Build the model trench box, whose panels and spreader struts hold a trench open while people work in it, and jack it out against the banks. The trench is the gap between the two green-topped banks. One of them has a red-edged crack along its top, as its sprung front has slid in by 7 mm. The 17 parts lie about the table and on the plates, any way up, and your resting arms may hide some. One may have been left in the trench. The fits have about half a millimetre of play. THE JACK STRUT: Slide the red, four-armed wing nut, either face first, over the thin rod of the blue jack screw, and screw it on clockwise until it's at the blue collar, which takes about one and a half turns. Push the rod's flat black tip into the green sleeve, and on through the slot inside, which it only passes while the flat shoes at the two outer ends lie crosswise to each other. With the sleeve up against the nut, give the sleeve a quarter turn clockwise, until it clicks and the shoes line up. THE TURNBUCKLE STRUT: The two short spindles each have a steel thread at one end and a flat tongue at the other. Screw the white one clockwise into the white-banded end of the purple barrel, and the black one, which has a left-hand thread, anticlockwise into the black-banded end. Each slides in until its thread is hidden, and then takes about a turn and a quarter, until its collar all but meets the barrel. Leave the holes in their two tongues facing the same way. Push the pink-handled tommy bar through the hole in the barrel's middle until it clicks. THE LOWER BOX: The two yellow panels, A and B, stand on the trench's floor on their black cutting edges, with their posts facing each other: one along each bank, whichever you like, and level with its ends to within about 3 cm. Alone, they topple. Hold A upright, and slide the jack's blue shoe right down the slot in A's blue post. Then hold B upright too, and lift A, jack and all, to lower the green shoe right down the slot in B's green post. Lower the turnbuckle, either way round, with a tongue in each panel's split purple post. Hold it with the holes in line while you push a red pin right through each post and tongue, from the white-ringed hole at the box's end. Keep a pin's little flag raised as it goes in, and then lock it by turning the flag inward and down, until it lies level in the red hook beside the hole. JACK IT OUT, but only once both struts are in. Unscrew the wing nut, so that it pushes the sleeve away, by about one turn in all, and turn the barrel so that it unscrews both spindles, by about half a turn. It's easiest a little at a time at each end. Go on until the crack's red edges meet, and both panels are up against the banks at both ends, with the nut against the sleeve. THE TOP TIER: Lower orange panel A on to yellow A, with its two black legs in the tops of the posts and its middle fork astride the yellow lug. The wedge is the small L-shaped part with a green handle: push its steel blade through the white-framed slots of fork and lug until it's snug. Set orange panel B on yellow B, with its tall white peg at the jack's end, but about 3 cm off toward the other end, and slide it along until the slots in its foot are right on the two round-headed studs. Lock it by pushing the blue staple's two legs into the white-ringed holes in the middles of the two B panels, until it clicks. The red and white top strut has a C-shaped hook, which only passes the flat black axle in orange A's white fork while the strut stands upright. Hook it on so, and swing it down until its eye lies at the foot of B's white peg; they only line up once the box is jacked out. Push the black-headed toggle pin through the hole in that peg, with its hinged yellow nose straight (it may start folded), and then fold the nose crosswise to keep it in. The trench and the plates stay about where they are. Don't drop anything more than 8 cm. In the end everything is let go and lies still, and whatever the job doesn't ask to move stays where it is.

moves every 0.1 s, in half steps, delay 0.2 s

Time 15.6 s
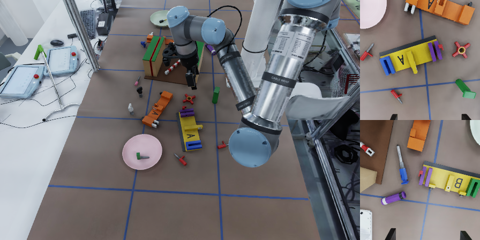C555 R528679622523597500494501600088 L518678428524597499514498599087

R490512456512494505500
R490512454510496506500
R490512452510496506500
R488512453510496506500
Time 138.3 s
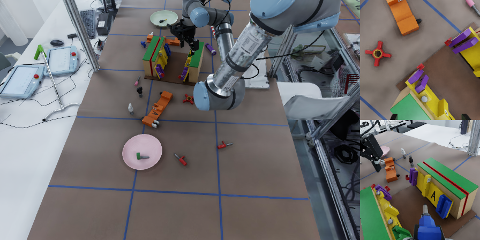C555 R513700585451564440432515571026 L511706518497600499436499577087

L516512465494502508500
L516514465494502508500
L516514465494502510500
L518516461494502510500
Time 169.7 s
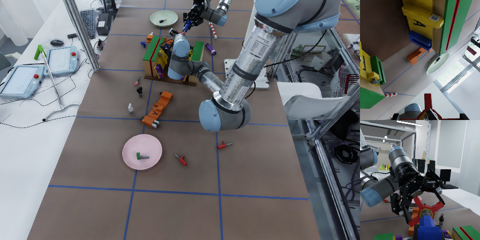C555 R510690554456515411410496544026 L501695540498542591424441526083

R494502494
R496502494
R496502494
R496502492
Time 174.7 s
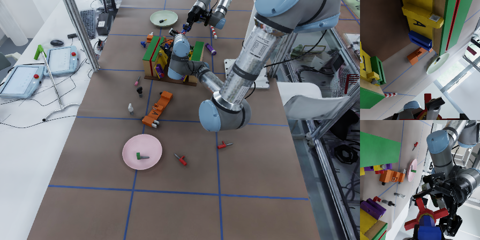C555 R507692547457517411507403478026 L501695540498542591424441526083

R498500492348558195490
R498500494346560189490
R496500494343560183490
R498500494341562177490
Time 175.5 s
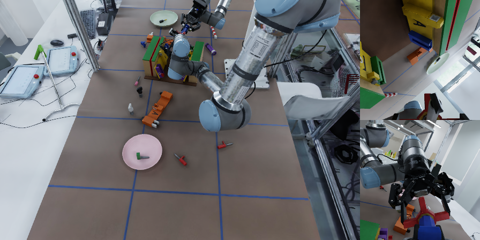C555 R507692547457516411412471537026 L501695539498542591424441526083

R498500500326568150490
R498500500323568144490
R498500500321570138490
R498500500319570132490
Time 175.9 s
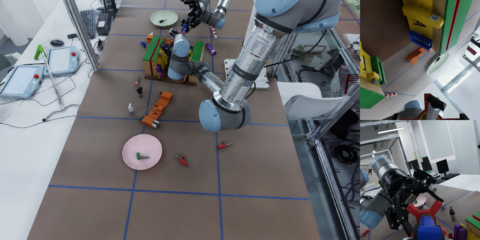C555 R506692547456516412421539546026 L501695539498542591424441526083

R496502498317572126490
R496502498312574122490
R496502496310574116490
R496504496308576110490
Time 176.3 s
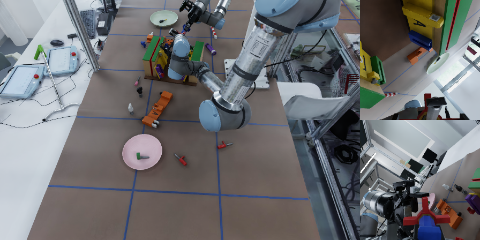C555 R506692546456516412468589533026 L501695539498542591424441526083

R496504494306576105490
R496504494303578099490
R496504494321570136490
R496504494339564171490
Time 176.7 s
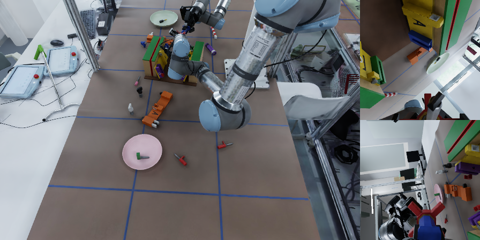C555 R506692546456517412530595503026 L501695540498542591424441526083

R496504492356556208490
R496504492374550244490
R500500500500500500490
R500500500500500500490
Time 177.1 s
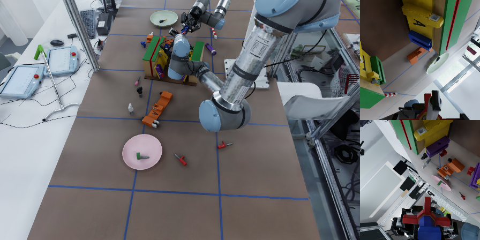C555 R506692546456518412578555472026 L501695540498542591424441526083

R502500502515494531490
R502500504518494535490
R502500504511496524490
R502500504507498512490
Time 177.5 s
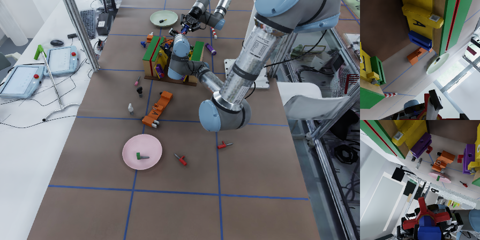C555 R506692546456518412585540465026 L501695540498542591424441526083

R502500504502498506490
hold
hold
hold
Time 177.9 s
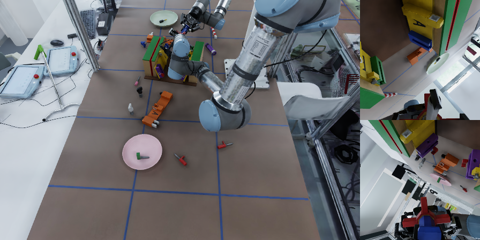C555 R506692546456518412582547468026 L501695540498542591424441526083

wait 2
R500500502491504480490
R500500502480508459490
R498500500471512439490
R498500500465514428490
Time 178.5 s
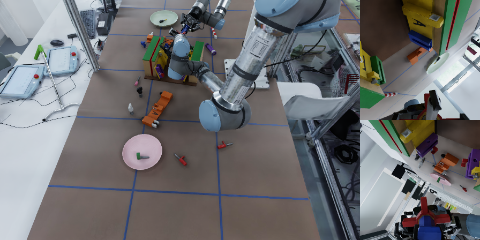C555 R506692546456518412582547468026 L501695540498542591424441526083

R498502498462514420490
R498502496460514416490
R500500500500500500490
R500500500500500500490
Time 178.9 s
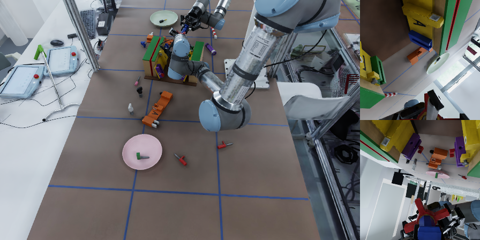C555 R506692546457518412590516459027 L501695540498542591424441526083

R500500502507498516490
R500500502507498514490
R500500500504498508490
hold
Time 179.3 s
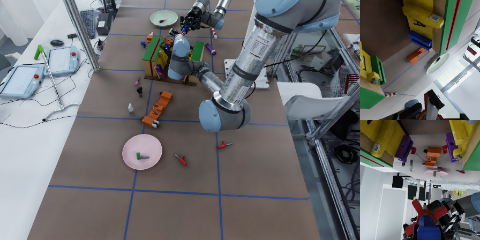C555 R506692546457518412590508458027 L501695540498542591424441526083

hold
hold
hold
hold
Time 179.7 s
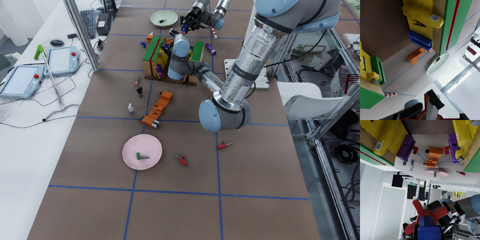C555 R506692546457518412590511458027 L501695540498542591424441526083

L500500500500500500514
hold
hold
hold
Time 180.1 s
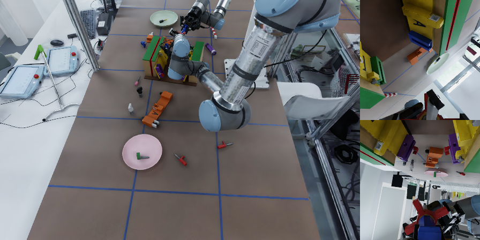C555 R506692546457518412590511458026 L501695540498542591424441526083

hold
hold
hold
hold
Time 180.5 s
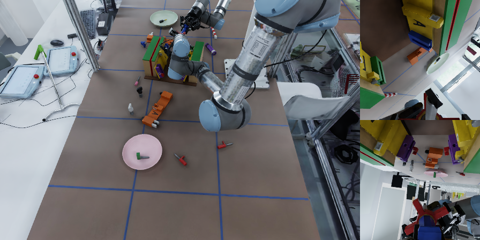C555 R506692546457518412590511458026 L501695539498542591424441526087

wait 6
L500496490
L501490478
L501486470
L500484462
L500482458
L500480456
L500480454
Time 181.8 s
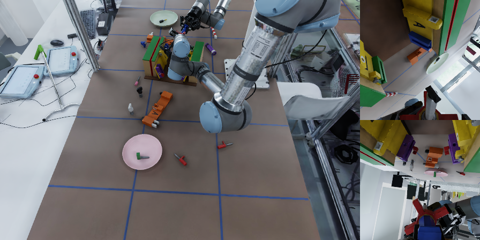C555 R506692546457518412590511458026 L501693537498542591424441526087

L502480454
L502478454
L502482460
L504488464492502502463
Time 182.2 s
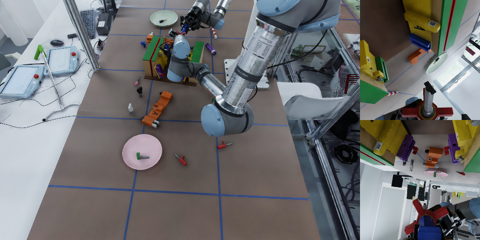C555 R506692546457518412590511458026 L501691531498542591424441526087

L507494468482504507463
L508502466466506510463
L512506461457510514490
L516510457449512514471
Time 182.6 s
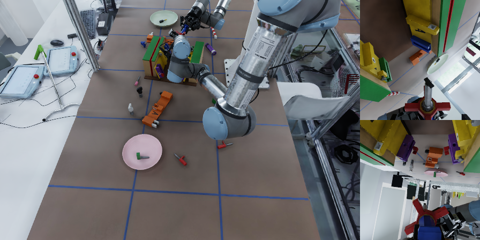C555 R506692546457518412590511458026 L501690528498544590424441527087

L518512453445516515485
L516510461457512512500
L516510459458514510500
L518512459458516510500
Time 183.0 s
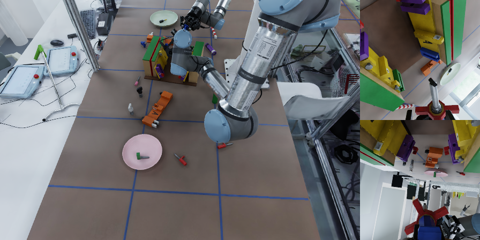C555 R506692546457518412590511458026 L503691523499562579430443543050

L516510463464514508500
L518512461462516508500
L520512461462518508500
L518512463464518508500
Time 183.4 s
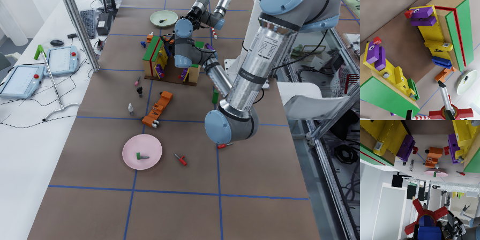C555 R506692546457518412590511458026 L505692518500574567435449556050

L520512463464520508500
L522514461466520506500
L524516461466522506500
L523514469474518503500
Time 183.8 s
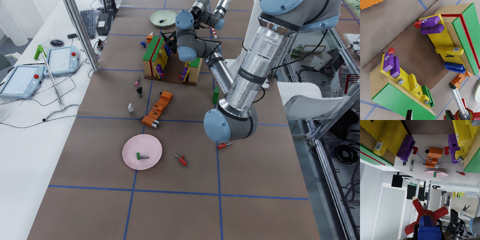C555 R506692546457518412590511458026 L507694514502584555441457568050

L525514469476518503500
L524516467476520501500
L524516465476520501500
L524516467476520501500
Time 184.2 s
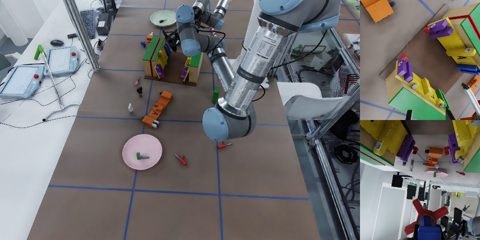C555 R506692546457518412590511458026 L509696509504590544448465577050

L524518467478520501500
L526520467478522499500
L526520465480522499500
L528522465480522497500
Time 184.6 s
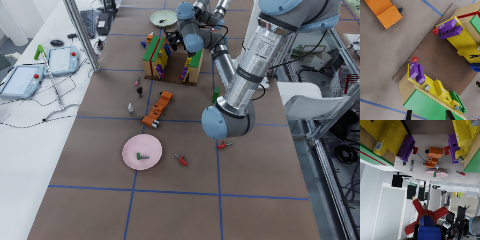C555 R506692546457518412590511458026 L512698505507594534454473585050

L525518471484518499500
L525518473484518497500
L525520473486520497500
L525522471486520495500
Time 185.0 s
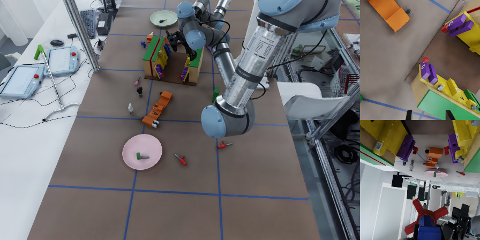C555 R506692546457518412590511458026 L515700501510596525462480590050

L527524469486522495500
L527522471486520495500
L529524471488520495500
L529526471488520493500
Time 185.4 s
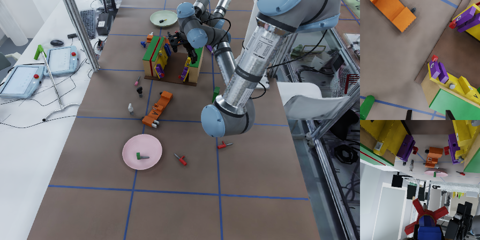C555 R506692546457518412590511458026 L517703497513597518469487594050

L529528469490520492500
L529528469490522492500
L529530469490522490500
L523526473490518492500
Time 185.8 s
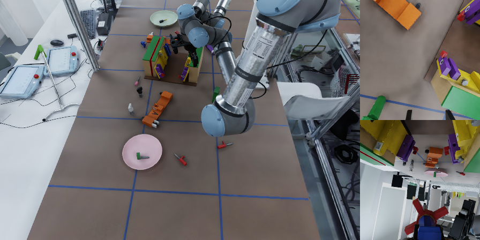C555 R506692546457518412590511458026 L520706494517598512476492597050

L523526475492516490500
L523528475492516490500
L525530475491518488500
L527532473491518488500
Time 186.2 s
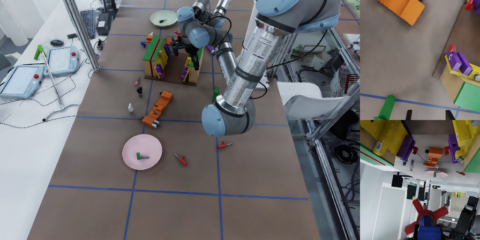C555 R506692546457518412590511458026 L523709490521598507484497599050

L527534471491520488500
L525530475494516490500
L525532475493516488500
L525532475493516488500
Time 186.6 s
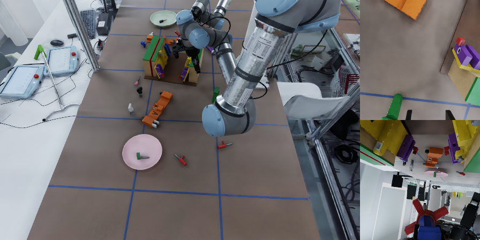C555 R506692546457518412590511458026 L526712487525597502492500600050

L525534475493516486500
L527536475493516484500
L527538473495518484500
L523532477495514486500
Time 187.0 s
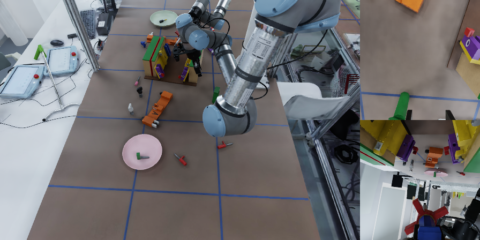C555 R506692546457518412590511458026 L528716484530595497498503600050

L523534477495514486500
L523534479495514484500
L523538477495516482500
L525540477497516482500
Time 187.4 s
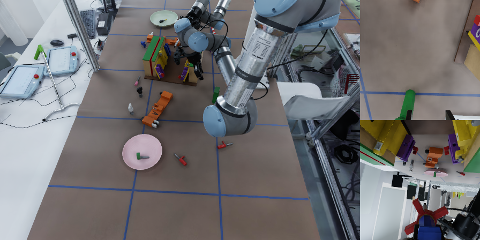C555 R506692546457518412590511458026 L531719481535593493505505600050

L525540479497516480500
L521532483497512484500
L521532483497512484500
L521532483497512482500
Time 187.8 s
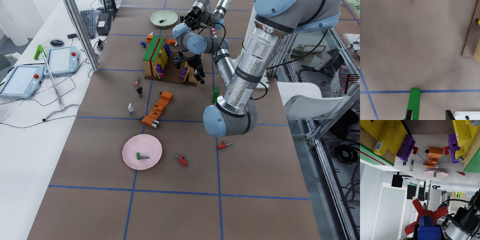C555 R506692546457518412590511458026 L533723479540591490511506599050

L521536483499514480500
L523538483499514478500
L523538483499514478500
L517530487499510484500
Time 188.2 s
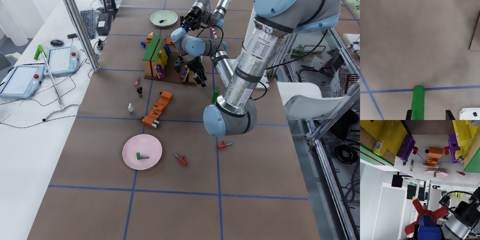C555 R506692546457518412590511458026 L536728476547587486517506598050

L518528489499510484500
L516528491499508484500
L516528491499508484500
L516526491499508484500
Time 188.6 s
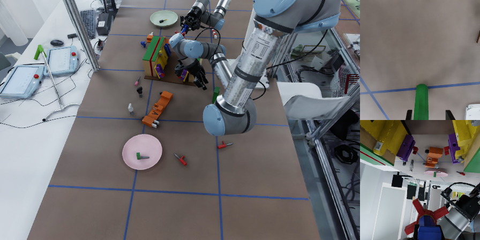C555 R506692546457518412590511458026 L538731475552584484522505597050

L514526491499506486500
L514524491499506486500
L512522493499506488500
L512520493499506488500
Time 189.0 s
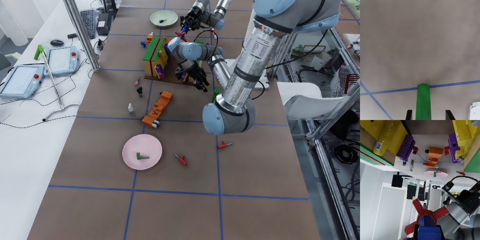C555 R506692546457518412590511458026 L539735473557580482526504597050

L512518495500506490500
L510512496500504492500
L508512498500502492500
L508512498500502492500
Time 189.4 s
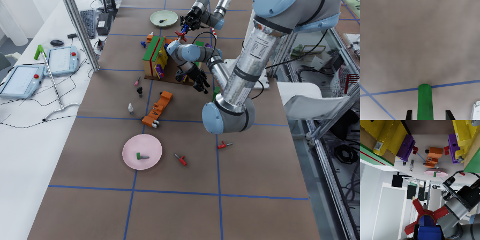C555 R506692546457518412590511458026 L541737472560577480528503596050

L506512498500502492500
L506512498500502492500
L506510498500502494500
L506510498500502494500
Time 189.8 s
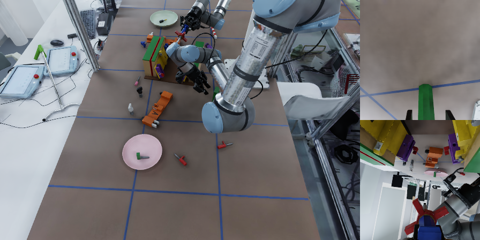C555 R506692546457518412590511458026 L541738472563575479529502596050

L506508498
L506508498500502494500
L506508500
L506508500500502494500
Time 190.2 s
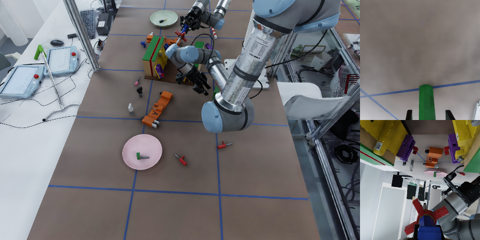C555 R506692546457518412590511458026 L542739472564574479530501595050

L506508500
L506508500500502494500
L506508498
L506508498500502494500
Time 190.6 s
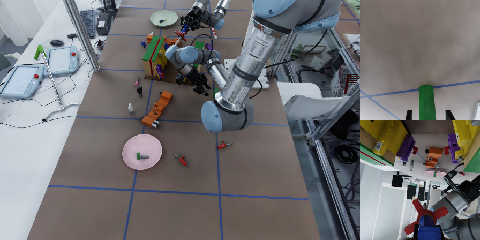C555 R506692546457518412590511458026 L542740471565573478531501595050

L506510498
L506508500
L506506500
L504504502
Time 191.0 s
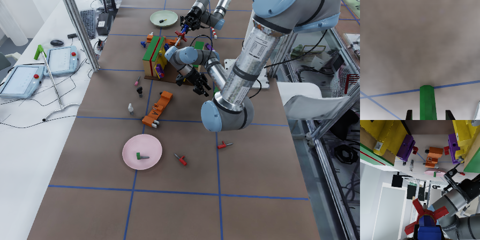C555 R506692546457518412590511458026 L542741471567571478531500595050

L504502502
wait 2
L512498497504502506500
L520494495507504514500
L528492491509504520500
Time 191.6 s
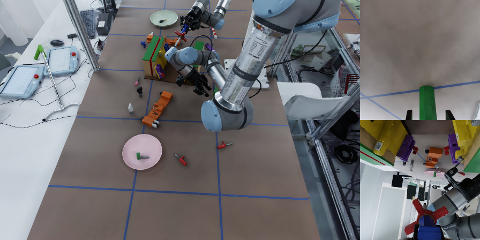C555 R506692546457518412590511458026 L543742471567571478532500595050

L533488486509504522500
L537488486507504524500
L537488486507502522500
L532488489507502520500
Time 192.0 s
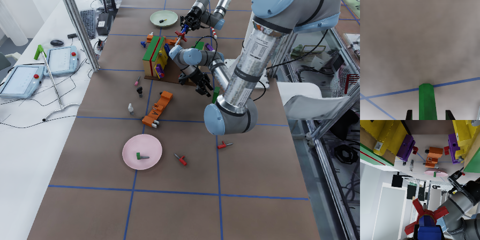C555 R506692546457518412590511458026 L546741470562575479533500594050

L530490489507502518500
L528494489505502516500
L526496491505502514500
L526496491505502512500
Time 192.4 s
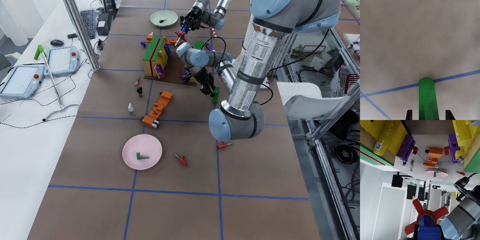C555 R506692546457518412590511458026 L550740469556580480534500594050

L524498491505502512500
L522498491505502512500
L520498493504502510500
L516498493502500510500
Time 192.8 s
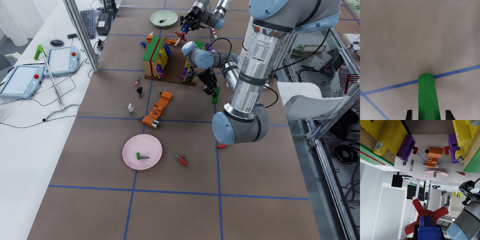C555 R506692546457518412590511458026 L553739468551584481535500594050

L514498493502500508500
L512498495502500508500
L512498495502500506500
L510500496502500506500
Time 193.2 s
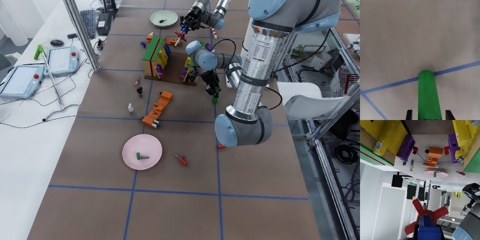C555 R506692546457518412590511458026 L555739467547586482535500594050

L510502496502502506500
L508502496502502506500
L508502496502502506500
L506502496
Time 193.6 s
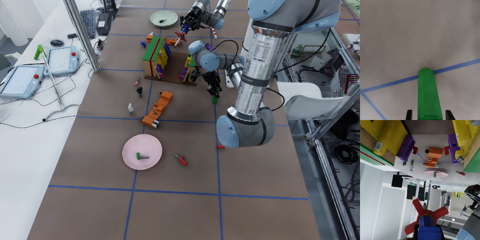C555 R506692546457518412590511458026 L557739467546587483535500594050

L506502498502500506500
L506502498
L506502498
L506502498502500506500
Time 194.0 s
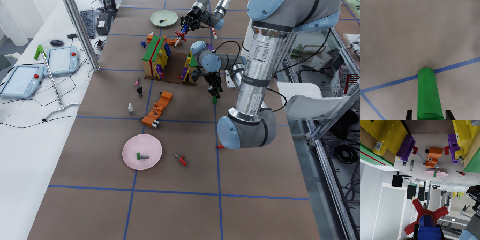C555 R506692546457518412590511458026 L558740466544588483536500593050

L506502496
L506502496
L506502496502500506500
L506502498
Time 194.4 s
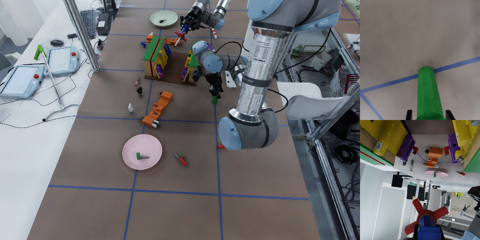C555 R506692546457518412590511458026 L558740466542589484536500593050

L504500498
hold
hold
hold
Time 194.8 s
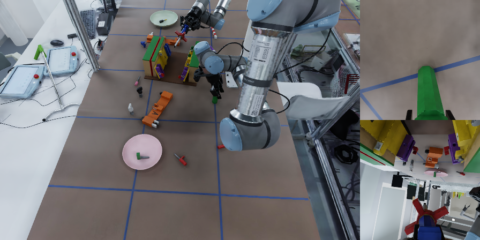C555 R506692546457518412590511458026 L559740466540590484536500593050

hold
hold
L498500500500500500518
L500500500500500500518
L500500500500500500518
